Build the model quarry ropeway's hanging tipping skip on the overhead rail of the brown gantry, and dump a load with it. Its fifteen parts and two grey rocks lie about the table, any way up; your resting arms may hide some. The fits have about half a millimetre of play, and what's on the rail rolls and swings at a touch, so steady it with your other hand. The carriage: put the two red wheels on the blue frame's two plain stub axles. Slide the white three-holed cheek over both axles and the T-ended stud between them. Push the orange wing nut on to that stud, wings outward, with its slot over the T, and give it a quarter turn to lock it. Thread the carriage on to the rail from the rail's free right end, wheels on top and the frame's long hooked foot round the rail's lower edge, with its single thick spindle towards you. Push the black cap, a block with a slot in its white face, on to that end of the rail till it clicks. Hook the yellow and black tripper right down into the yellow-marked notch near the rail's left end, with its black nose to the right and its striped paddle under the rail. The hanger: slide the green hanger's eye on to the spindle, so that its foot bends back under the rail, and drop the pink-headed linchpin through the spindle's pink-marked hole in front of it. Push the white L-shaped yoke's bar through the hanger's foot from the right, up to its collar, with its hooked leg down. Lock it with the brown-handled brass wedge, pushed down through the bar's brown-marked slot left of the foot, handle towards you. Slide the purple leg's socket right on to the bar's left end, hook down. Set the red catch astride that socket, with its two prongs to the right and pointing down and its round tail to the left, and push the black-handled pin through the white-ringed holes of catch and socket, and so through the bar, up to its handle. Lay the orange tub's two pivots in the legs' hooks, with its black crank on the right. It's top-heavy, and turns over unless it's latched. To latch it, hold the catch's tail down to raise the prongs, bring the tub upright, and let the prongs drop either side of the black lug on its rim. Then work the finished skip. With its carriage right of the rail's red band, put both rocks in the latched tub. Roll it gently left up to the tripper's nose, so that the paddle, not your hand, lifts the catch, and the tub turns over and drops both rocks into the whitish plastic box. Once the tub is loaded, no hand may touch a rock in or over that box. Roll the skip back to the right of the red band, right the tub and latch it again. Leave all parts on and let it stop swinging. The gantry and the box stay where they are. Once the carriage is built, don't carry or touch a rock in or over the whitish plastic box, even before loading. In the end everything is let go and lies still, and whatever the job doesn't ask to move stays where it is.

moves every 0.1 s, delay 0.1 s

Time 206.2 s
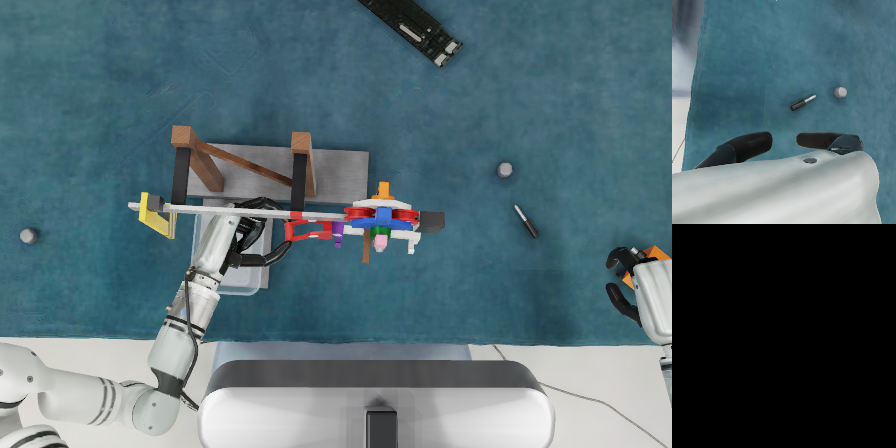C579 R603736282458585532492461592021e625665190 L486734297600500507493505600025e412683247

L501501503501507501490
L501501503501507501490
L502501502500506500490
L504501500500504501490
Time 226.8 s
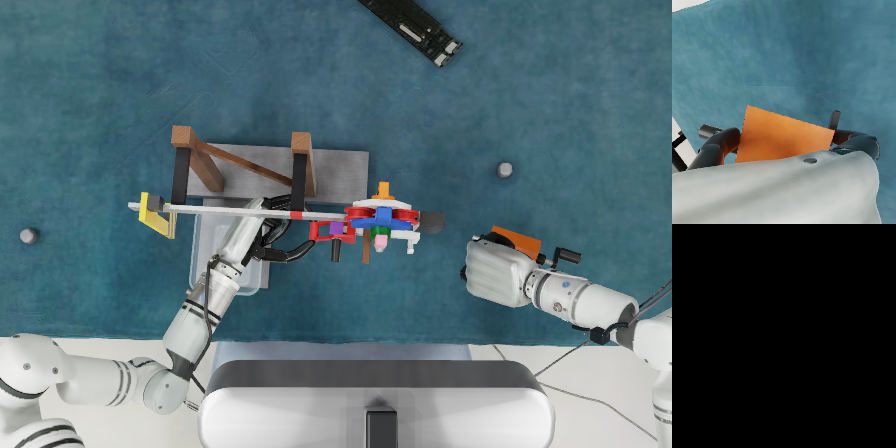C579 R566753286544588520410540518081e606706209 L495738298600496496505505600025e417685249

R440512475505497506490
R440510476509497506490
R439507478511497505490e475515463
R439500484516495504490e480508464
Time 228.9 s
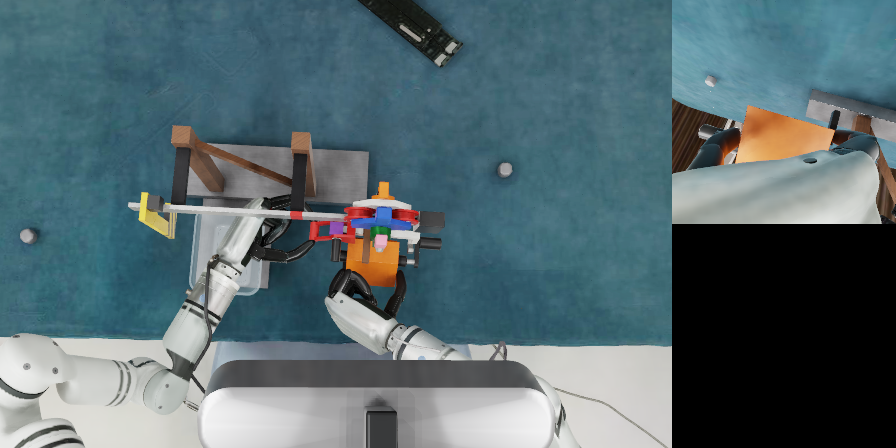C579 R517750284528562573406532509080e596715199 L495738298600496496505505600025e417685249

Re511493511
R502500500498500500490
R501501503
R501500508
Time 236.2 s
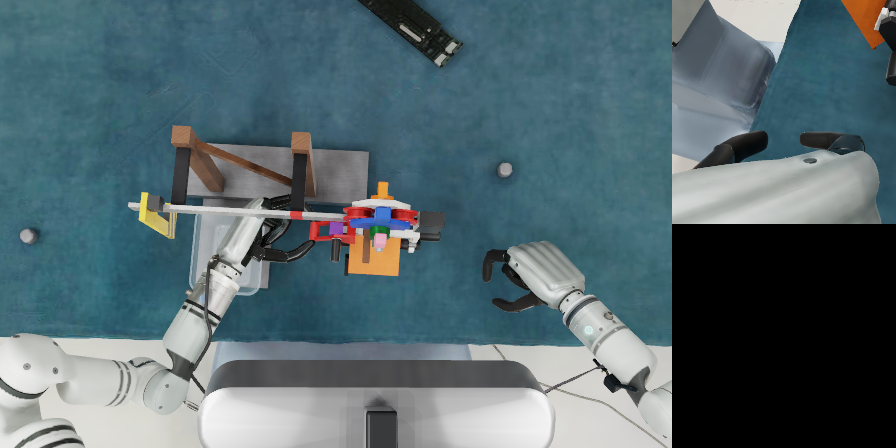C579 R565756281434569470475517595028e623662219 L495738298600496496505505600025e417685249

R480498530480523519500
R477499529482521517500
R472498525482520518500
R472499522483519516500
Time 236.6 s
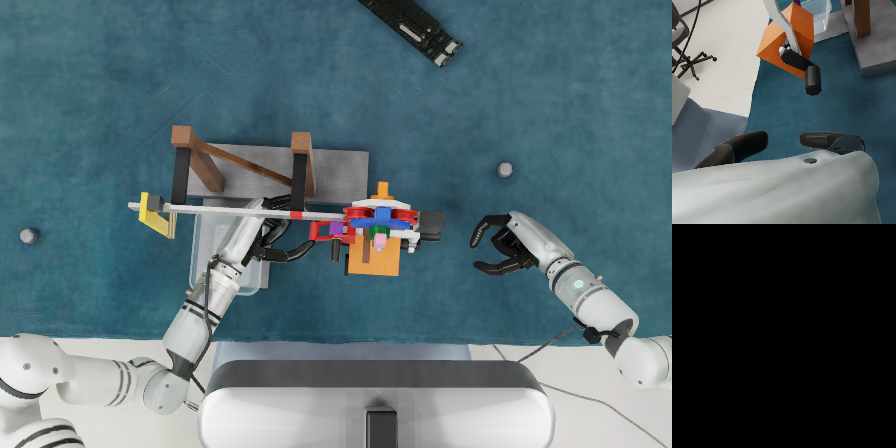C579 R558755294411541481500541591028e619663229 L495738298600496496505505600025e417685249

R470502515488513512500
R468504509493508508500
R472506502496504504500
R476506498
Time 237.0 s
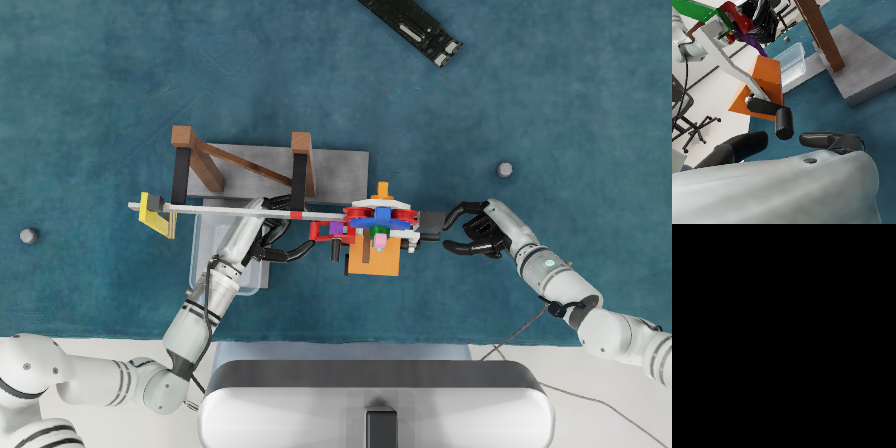C579 R546756300403524494508555583028e612663241 L495738298600496496505505600025e417685249

R486504497500500500475
R494501498500499500475
R499501498499499500488
R499500499500500500488
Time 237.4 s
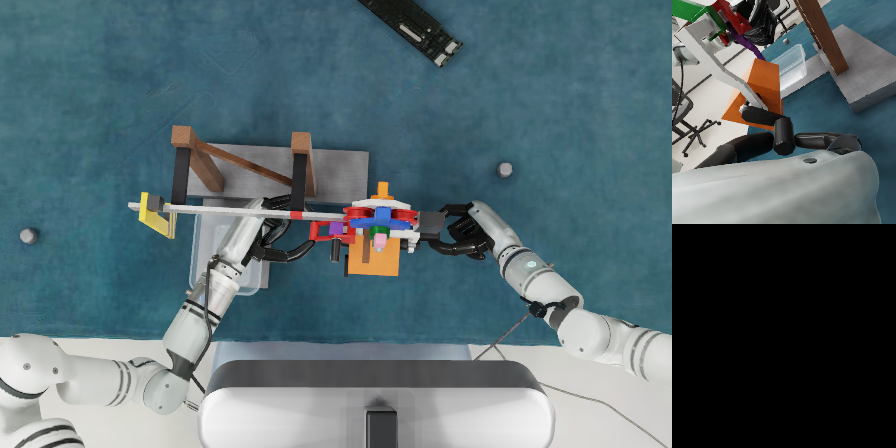C579 R542757300403524494508555583017e608663245 L495738298600496496505505600025e417685249

R499499500500500500488
hold
hold
hold
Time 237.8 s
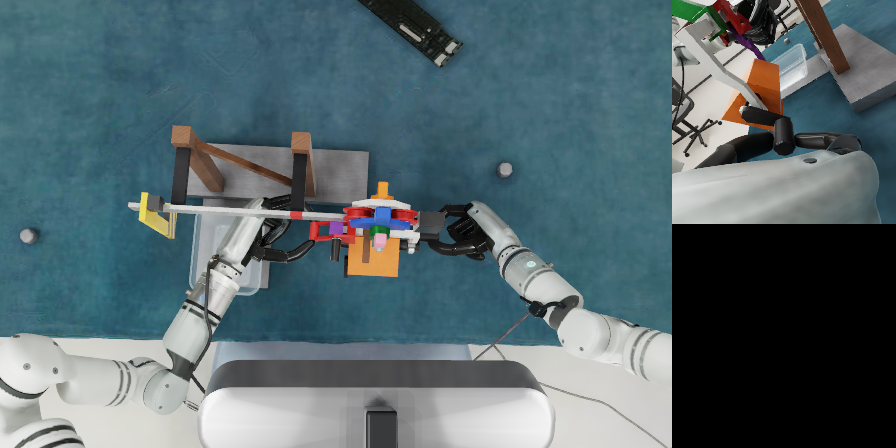C579 R541757299403524494508555583017e608663245 L495738298600496496505505600025e417686249

hold
L501502499499500495490
L502503499499499491490
R500503494 L503504498499499491490
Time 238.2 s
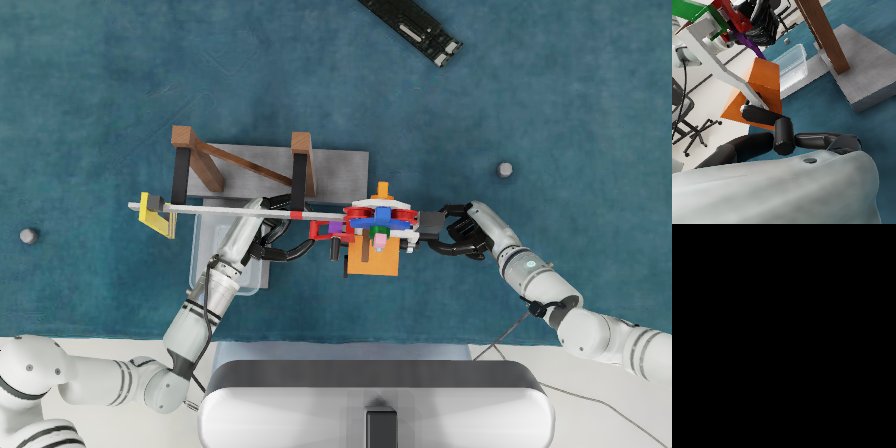C579 R541757299403524494508555583017e608663245 L495738298600491496504505600025e417687248

R500505488499498499490 L504503498499499490490
R499505483 L504503499499499490490
R499502483 L504503499500500491490
R499499484 L503503499500500491490
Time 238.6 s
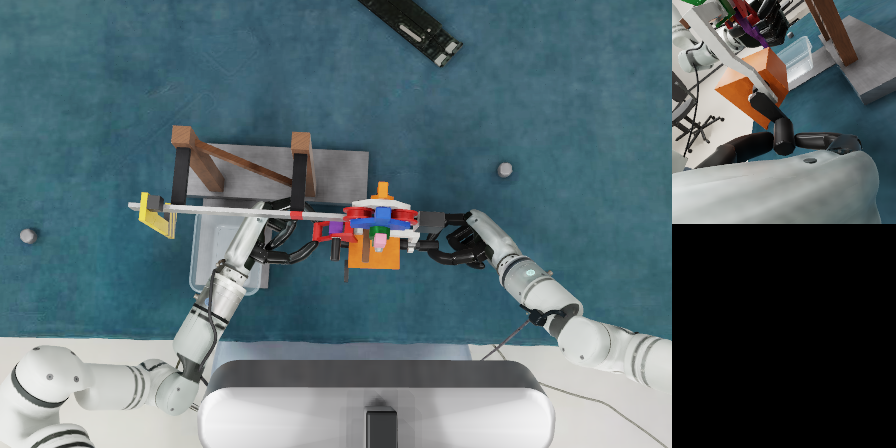C579 R541758295403524492507556583017e609663244 L496739298597477498504507600025e420694246

R499496485 L503503498500500491490
R499493486 L504503498500500491490
R499491487 L504503498500499491490
R499490490 L504502498500499492490
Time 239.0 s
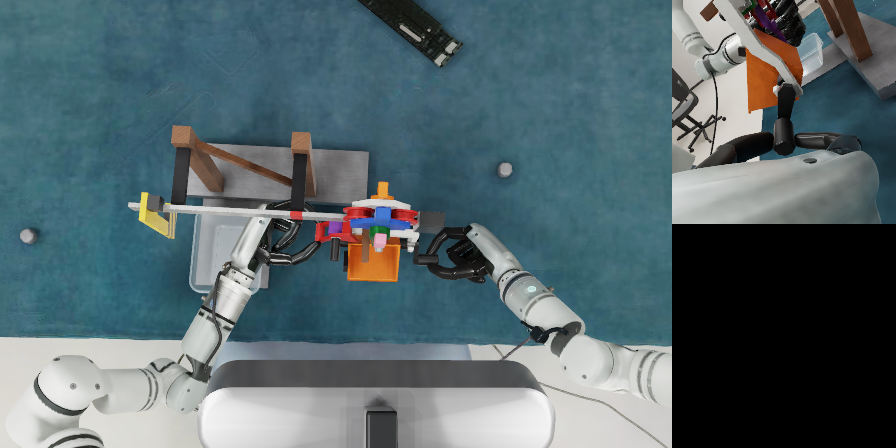C579 R541756290403524492507556583017e610661243 L497740298593464498504506600025e424701243

R499491493 L503502499500500494490
R499492495 L502501499500500496490
R499495496
R499496498
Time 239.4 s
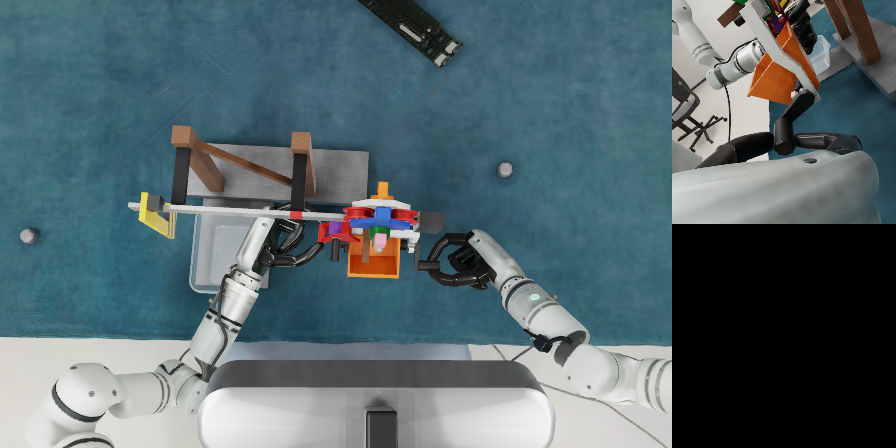C579 R541753287403524492507556583017e611658242 L498741297590457499504507600025e427705241

R499495498
R499493498
R499493499
R499494499
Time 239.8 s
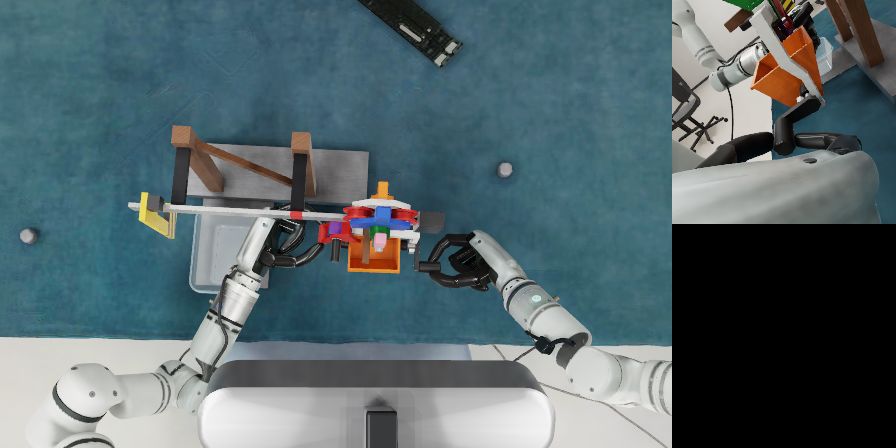C579 R541751287403524492507556582017e611656242 L498741297590456499504507600025e427705241

R499497499
hold
hold
hold
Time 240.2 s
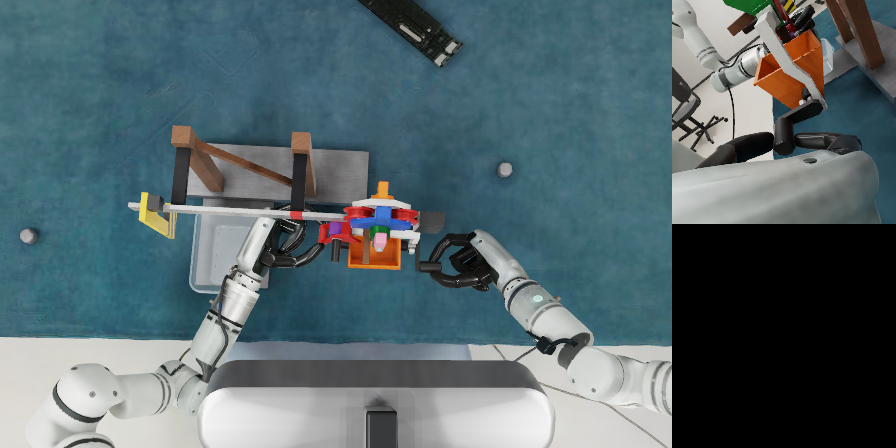C579 R541750286403525492507556582017e611655241 L498741297590456499504506600025e426704241

L499499501500501503490
L498499501500501508490
L497498501501501510490
L496498501500501510490
L496498501500500510490
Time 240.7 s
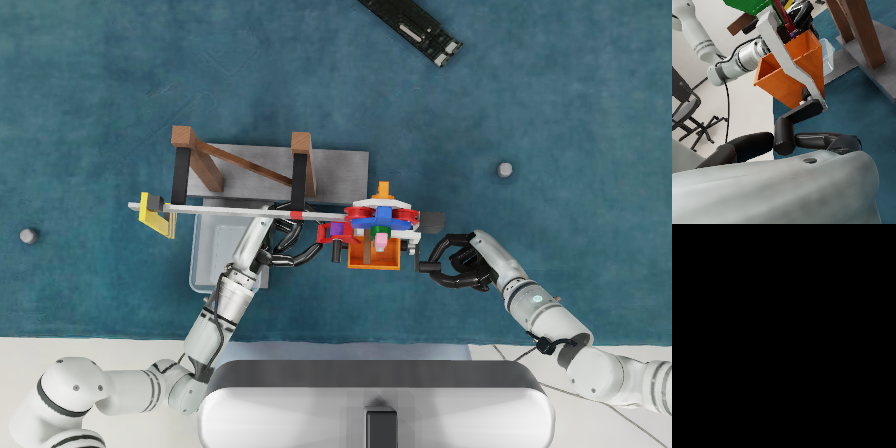C579 R541750286403524492507556582017e611655241 L498740297594466497505506600025e423700243

L496498501500500510490
L497498501500501510490
L497498502500501510490
L497498501500501510490
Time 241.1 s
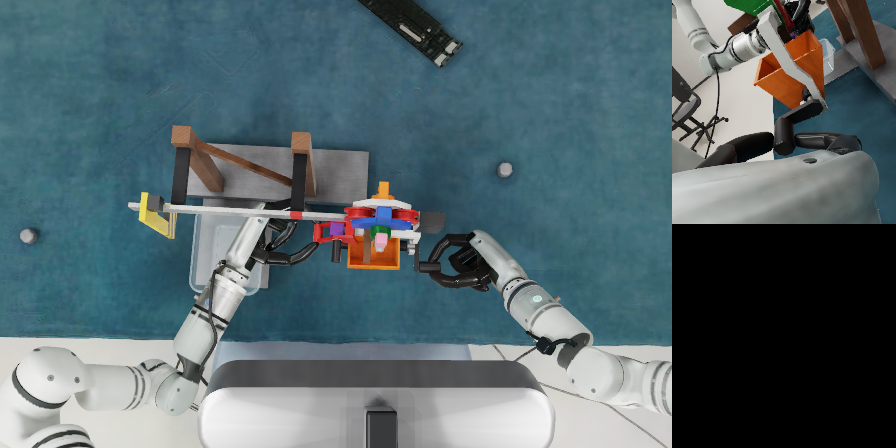C579 R541750286403524492507556583017e611655241 L496739297598480497504505600025e419693246

L497498501500500510490
L497498501500500509490
L498498501500500508490
L499499501500500505490
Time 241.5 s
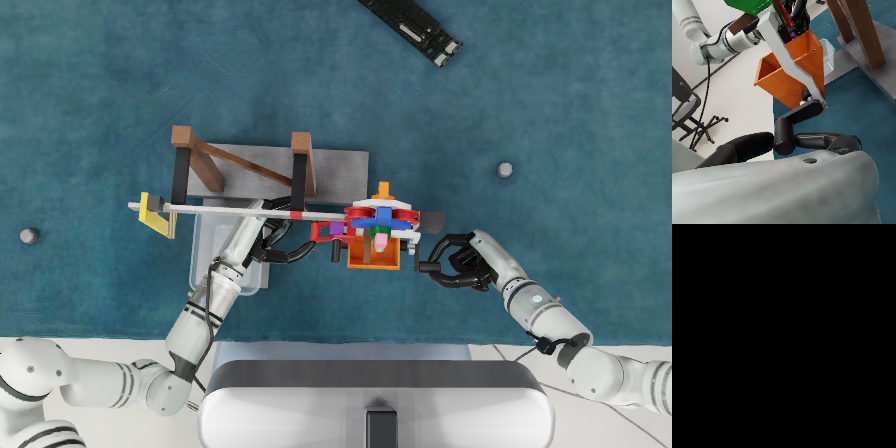C579 R541750286403524492507556583017e611655241 L495738298600494496504505600025e417687248

hold
hold
hold
L500501500499501501527
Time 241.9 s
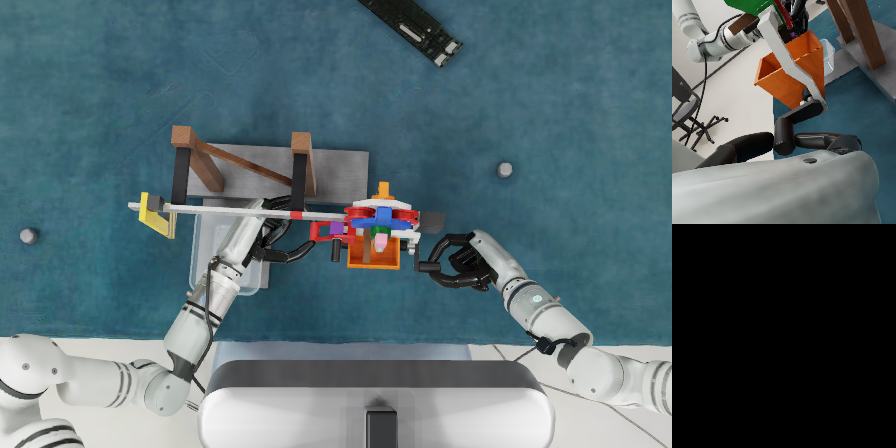C579 R540750286403524492507556583017e611655241 L495738298600496496504505600025e417685249

L500501500500501500527
L500501500500500500513
hold
hold
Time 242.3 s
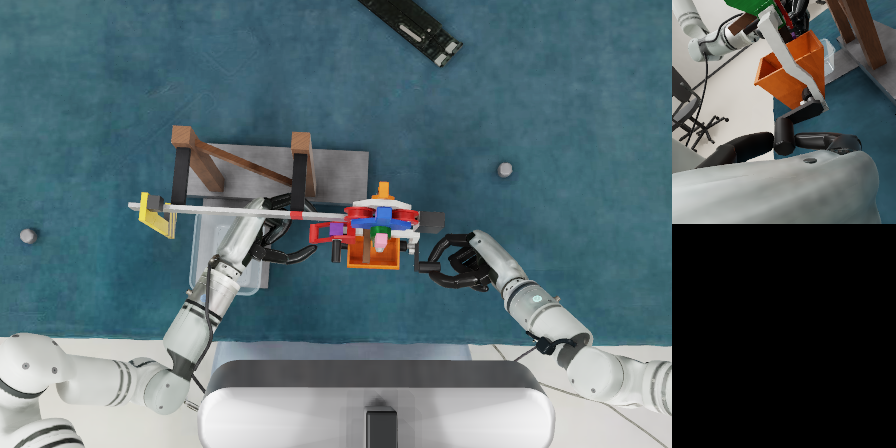C579 R540750286403524492507556582017e611655241 L495738298600497496504505600039e417685249

hold
hold
L491500500
L483500501
R501500500500501500526 L481501501
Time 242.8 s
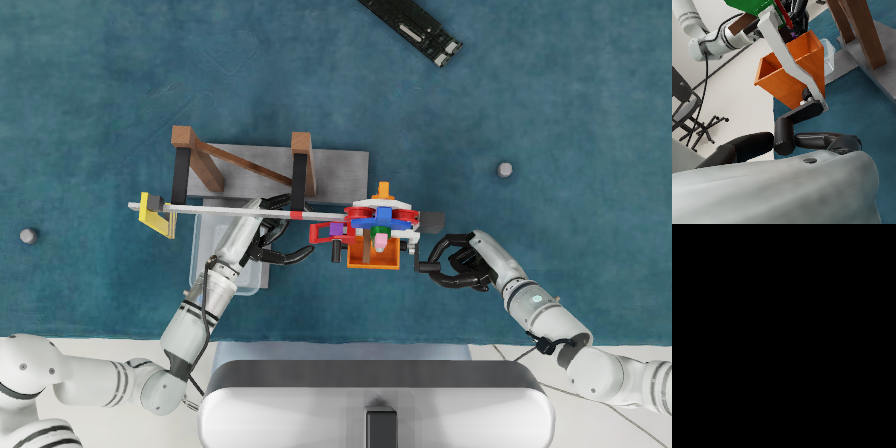C579 R540750286403524492507556582017e611655241 L493738298600496496504506600039e416685249

R501500500500501500526 L485501500
R500500500500500500514 L492501500
R501500500500500500505 L498501500
R506499501
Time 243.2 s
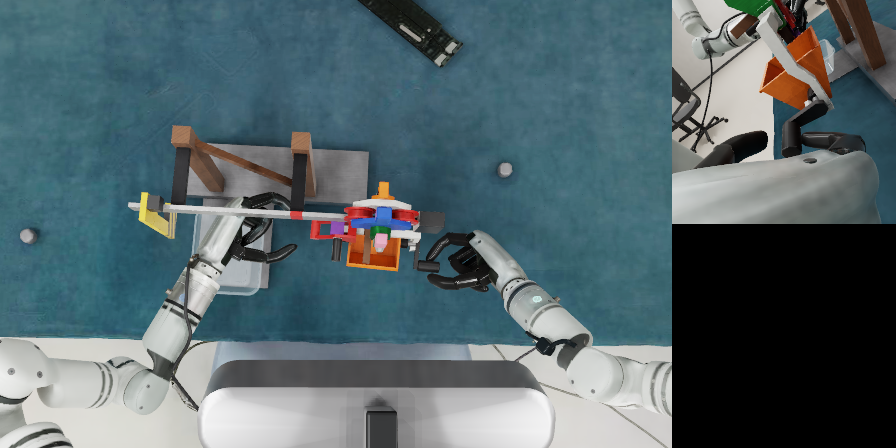C579 R540749286403524492507556582030e611655241 L488738298600497496504505600039e413683248

R511498502
R512497502
R509497502
R505498502
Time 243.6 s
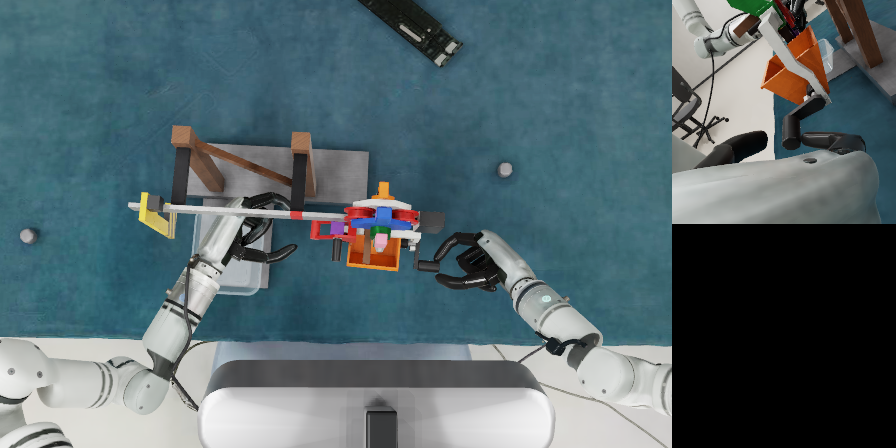C579 R544749286403524492507556582031e613654239 L488738298600497496504505600039e413683248

R505498502
R506498501
R508498501
R508498501
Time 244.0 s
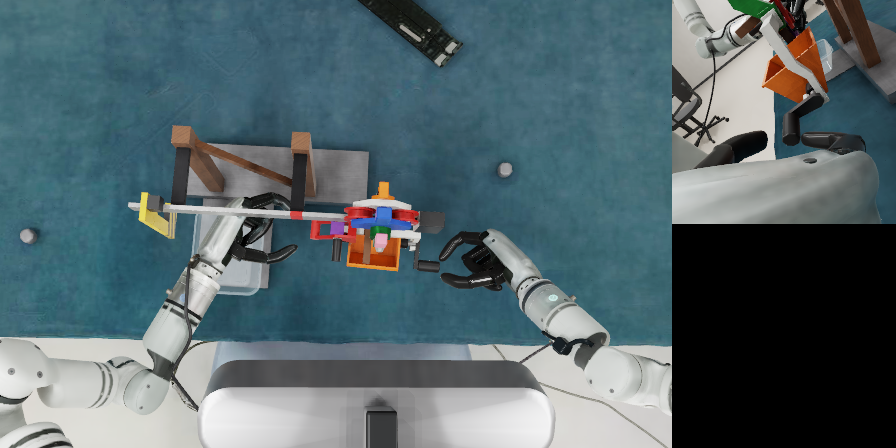C579 R546748286403524492507556582031e614653237 L488738298600497496504505600039e413683248

R505498502
R503499502
hold
hold
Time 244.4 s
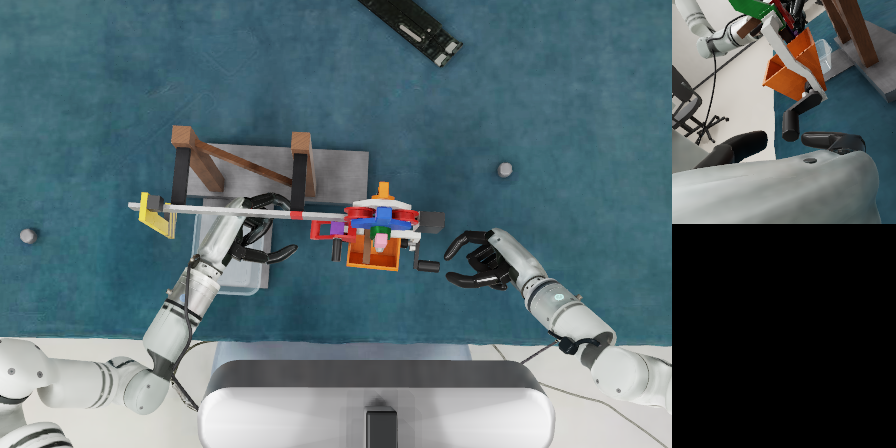C579 R547748287403524492507556582031e615653236 L488738298600497496504505600039e413683247

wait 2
R507505509504498497511 L492499490502498501500
R514510518507497494511 L485498481503496503500
R523516530511495490507 L472495470505493505500
R527521537514492487500 L463491464508492507500
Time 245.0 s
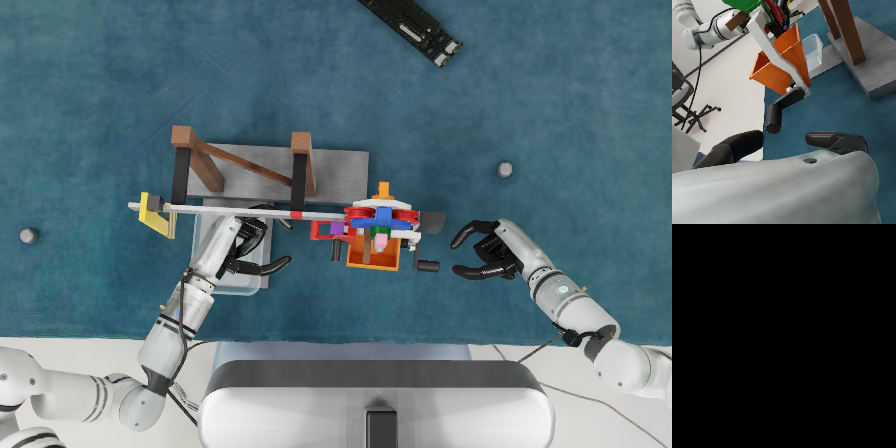C579 R551751292405531490507549587038e615656236 L484738292600501499501502600039e410684244

R531523543516491483500 L454486464511493510500
R531524545516490481500 L450481467512495513500
R531523546516491480500 L445479480513497517500
R531524546516491479500 L442480491513499521500
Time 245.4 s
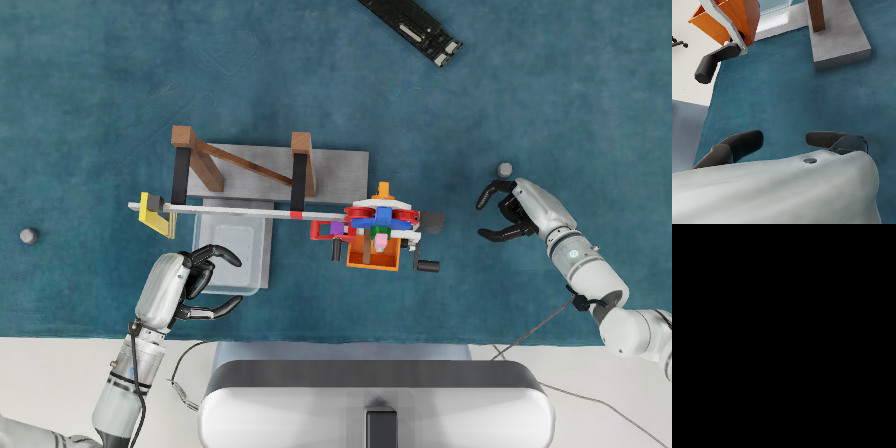C579 R564760309418556488504527596038e614667237 L466732279598518508494485599039e400681234

R528522542514493480500 L440485501512499524500
R526520539512495481500 L440492506510499525500
R522516532510497484500 L440500508507497525500
R519515526508497486500 L439506507506495525500e492479486
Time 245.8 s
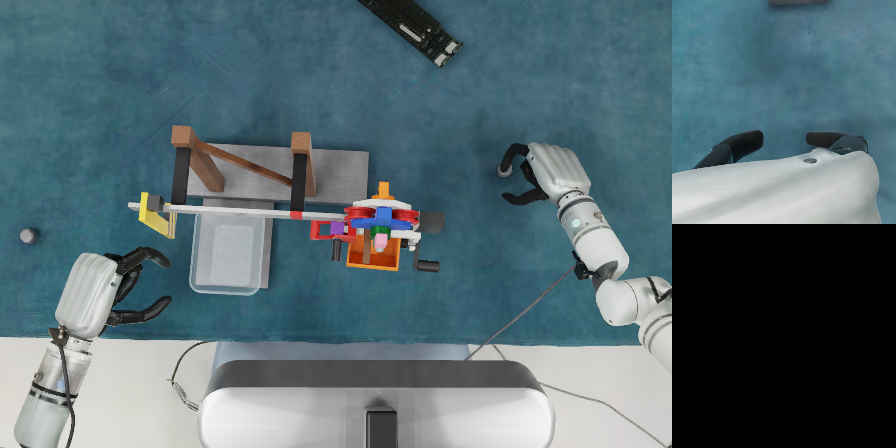C579 R577768326439579494500507600038e609678241 L442728279587548515501469595039e394667230

R513512518505498490500 L444511505503493523500e493487485
R510509513504499492500 L449514502501493520500
R504504507502499496500 L458514500501493516500
R500502502 L464514499500493514500
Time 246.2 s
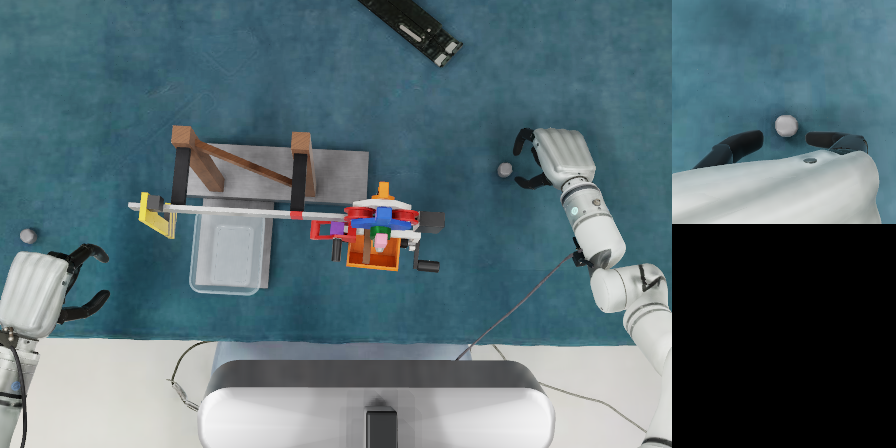C579 R582772333450587499499500600038e604683243 L420732281566572524504465594039e392662225

L474511498500495510500
L480508498500496507500
L490504499500498503500
L496501500
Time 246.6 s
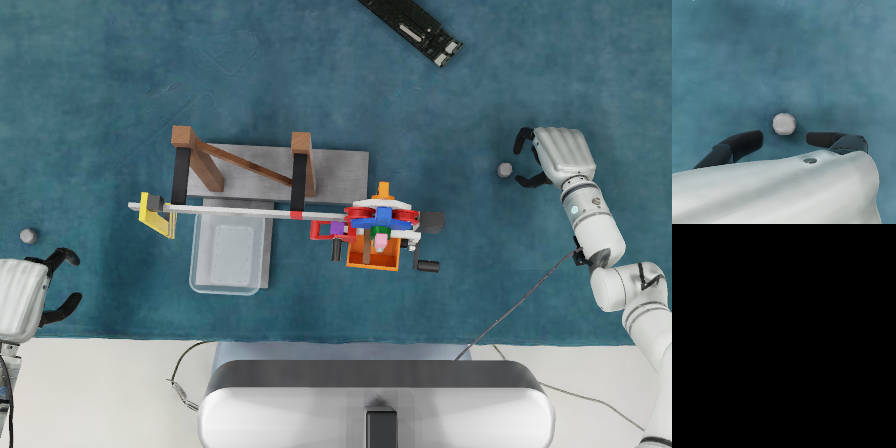C579 R582772333451587499498500600038e604684243 L411736280554580528502465594039e391663223

hold
hold
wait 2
R498505500
R495511500
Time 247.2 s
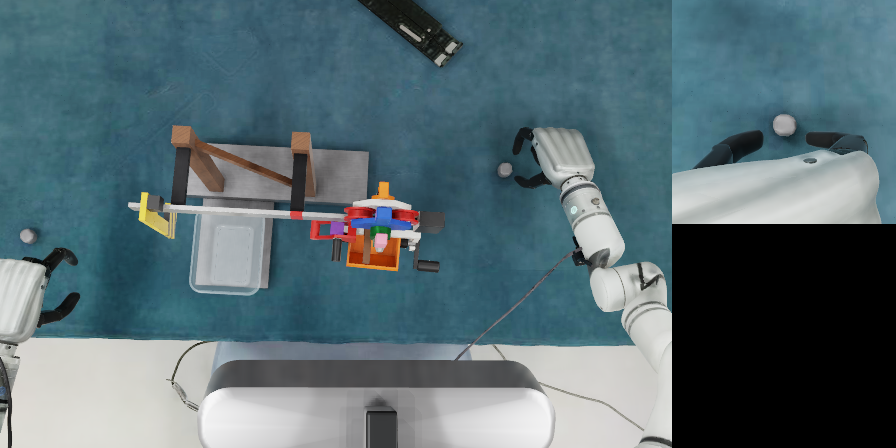C579 R582773334451587499498500600038e603685243 L410737280553580528502465594039e391663223

R493515499
R493515499
R494512500
R495510500
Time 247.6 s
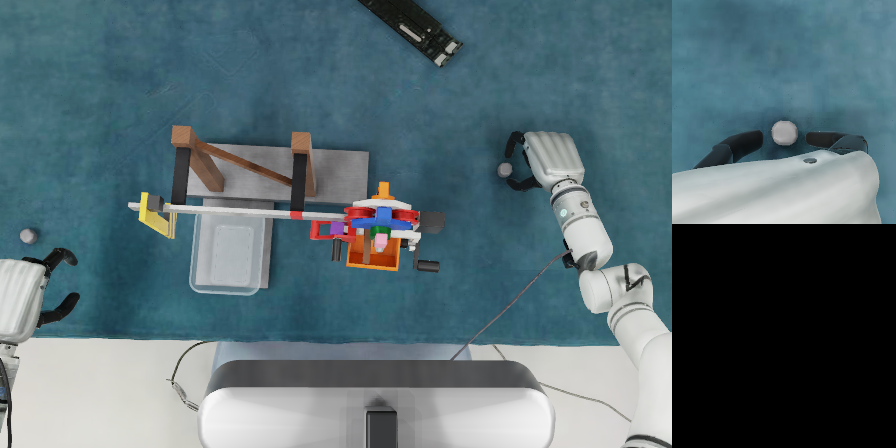C579 R580778333450587499498500600038e600689244 L410737280553580528502465594039e391663223

R497506500501500500466
R500502499501500500466
R501500500500500500489
R501500500500500500491
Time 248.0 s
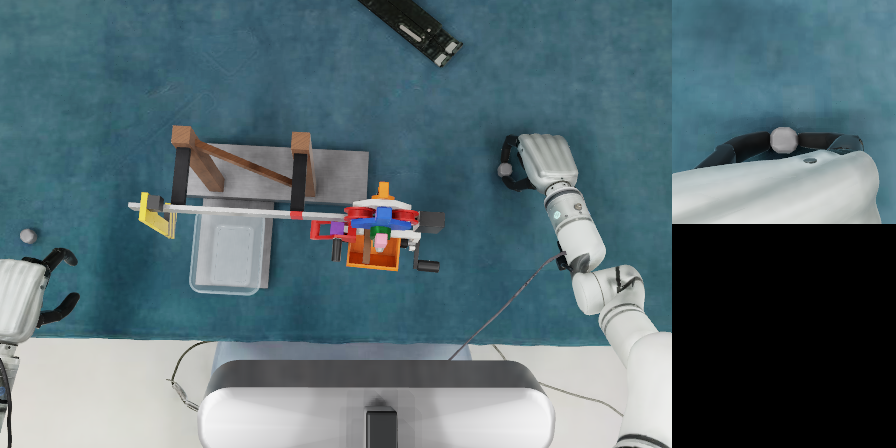C579 R578780333450587499498499600023e598691244 L410737280553580528502465594039e391663223

R501500500500500500491
R501500500500500500491
R501493500
R501485500
